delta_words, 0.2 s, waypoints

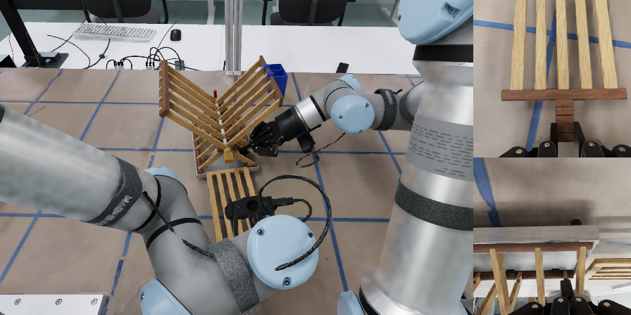R 29 559 566, -82 55 -16, 18 -1 -98, 0. L 31 576 266, -8 92 39, 98 0 18, 18. Camera 630, 1 72 70, 100 -1 0

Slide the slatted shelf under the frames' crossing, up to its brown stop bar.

R right 0 tipaway 0 close 1 L left 1 down 2 away 5 tipaway 0 close 18
